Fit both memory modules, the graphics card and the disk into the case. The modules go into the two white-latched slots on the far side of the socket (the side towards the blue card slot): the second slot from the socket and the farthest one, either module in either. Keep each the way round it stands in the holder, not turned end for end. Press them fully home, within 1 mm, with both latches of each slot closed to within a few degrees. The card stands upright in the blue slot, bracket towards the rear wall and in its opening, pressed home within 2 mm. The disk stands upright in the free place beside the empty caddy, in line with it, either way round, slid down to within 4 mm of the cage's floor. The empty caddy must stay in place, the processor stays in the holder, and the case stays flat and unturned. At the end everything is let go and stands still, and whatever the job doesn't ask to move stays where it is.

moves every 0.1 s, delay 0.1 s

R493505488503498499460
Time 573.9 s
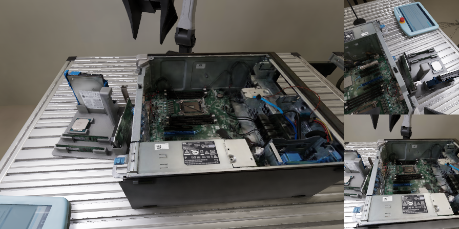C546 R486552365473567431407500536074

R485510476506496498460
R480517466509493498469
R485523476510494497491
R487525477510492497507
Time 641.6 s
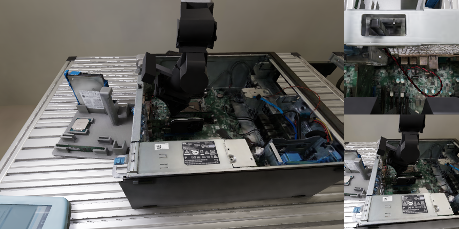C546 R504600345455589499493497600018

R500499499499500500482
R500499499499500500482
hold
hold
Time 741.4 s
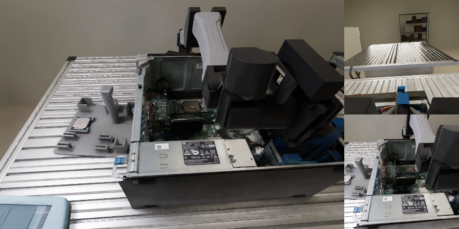C546 R574564301600500504504506400023

R496512501
R496510501
R496510501
R496510500
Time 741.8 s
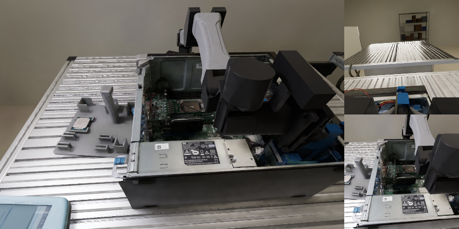C546 R573566301600500503503506400023

R497511500
R497512500
R497513500
R497514500
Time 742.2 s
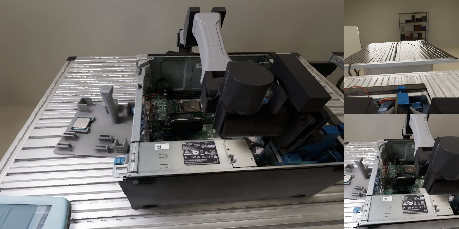C546 R573568301600500503503506400023

R497511500
R497510501
R497509501
R497508501
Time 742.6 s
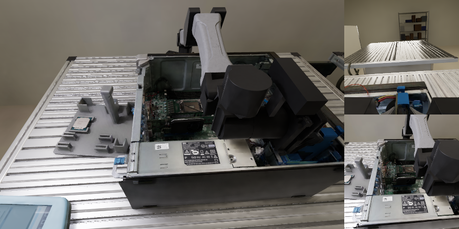C546 R573570301600500503503506400023

R498505500
R498505501
R498504501
R498503501
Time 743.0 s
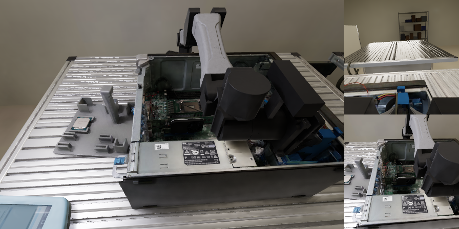C546 R573571301600500503503506400023

R498501501
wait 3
R500500501
R500501501
R500502501
R500502501
R500503501
R500504501
R500504501
R500504501
R500504501
R499504501
R499504501
R500503501
R500503501
R500503501
R500503501
R500503501
R500503501
R500503501
R500503501
R500498502500499500490
R500494503
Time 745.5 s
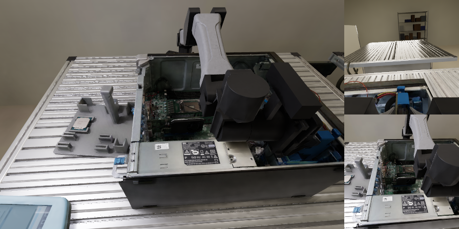C546 R573571301600500502502506400023

R500494503500499500514
R500494503500499500508
R500494503
R500498500499500500495
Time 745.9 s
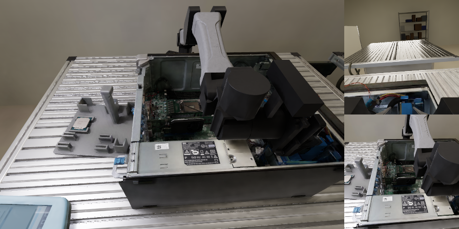C546 R573569303600500504504506400025

R500504498
R500508497
R500508496
R500508496
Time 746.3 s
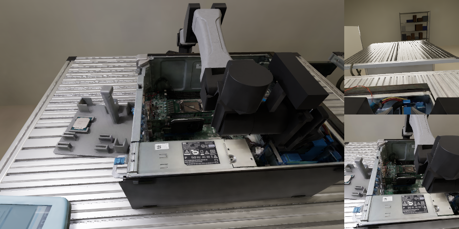C546 R573568303600500504504507400030

R500507496
R500507496
R500507496
R500507497
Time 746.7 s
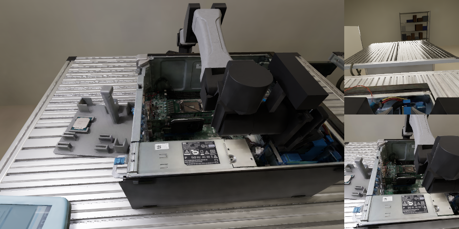C546 R573568303600500504504506400030

R500506497
R500506497
R500506497
R501506497
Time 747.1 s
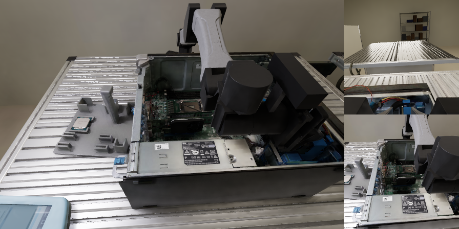C546 R573568303600500504504505400030

R501505497
R500503498
R500499498
R500497498
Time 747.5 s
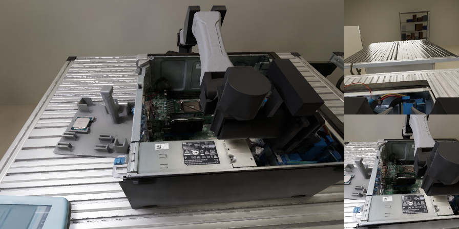C546 R573570303600500504504507400030

R500497499
R500497499
hold
hold
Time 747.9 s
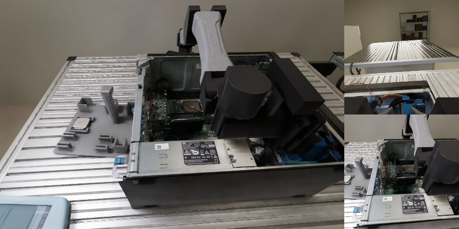C546 R573570303600500504504506400030

hold
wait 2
R500492501
R500485502
R500478503
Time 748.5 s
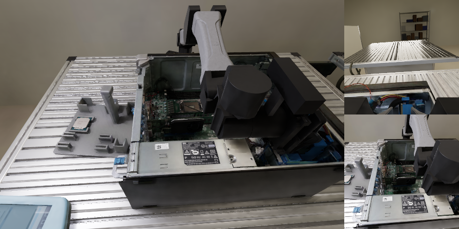C546 R573570303600500504504507400030

R500471504
R496460509499503500515
R492449513498506500515
R490439520497508500506
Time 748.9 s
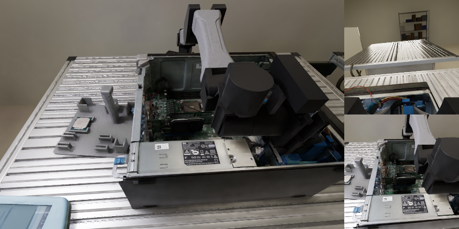C546 R573568303600501503503510401043

R486433523495510500500
R484438527495511500500
R484448529496511500500
R489466521497508500500
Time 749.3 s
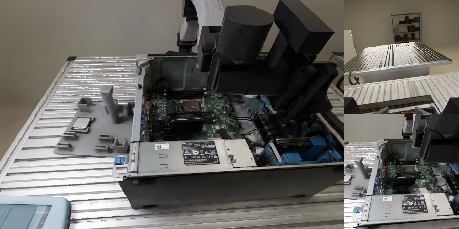C546 R569549311600501493493508401045

R493480512498505500500
R497491506499503500500
R497495505
R497493506
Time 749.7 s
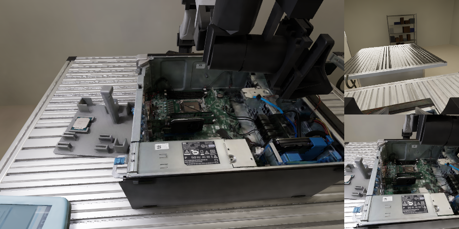C546 R568546312599501489489507401045

R497493507
R498491506
R498489505
R499490503
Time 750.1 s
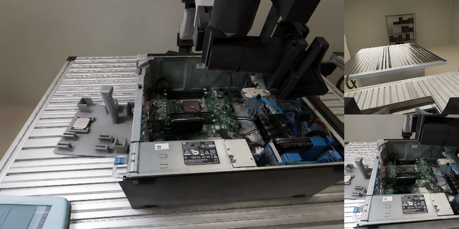C546 R568546313599501488488508401045

R500495502
hold
R500504499
R500504499
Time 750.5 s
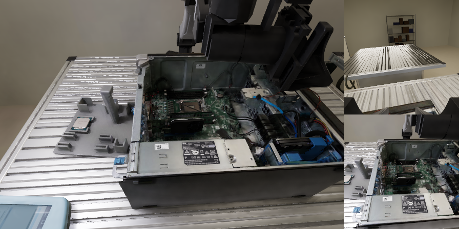C546 R567543314599501488488506401045

R500504499
R500504499
R500504499
R500504499
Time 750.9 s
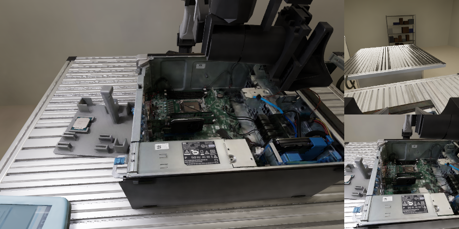C546 R567543314599501488488506401045

R500504499
R500503499
R500503499
R500503499
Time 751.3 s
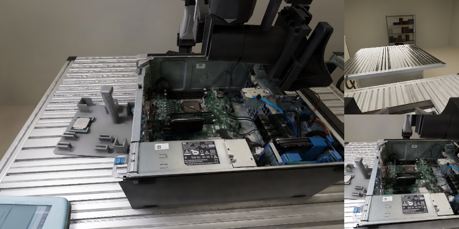C546 R567543314599501488488506401045

R500503499
R500503499
R500503499
R500503499
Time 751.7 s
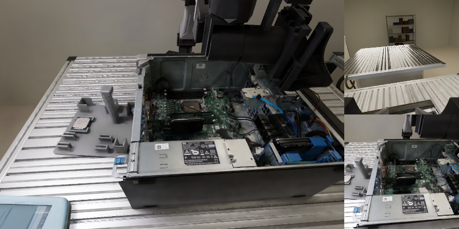C546 R567543314599501488488506401045

R500503499
R500503499
R500503499
R500503499
R500503499
done
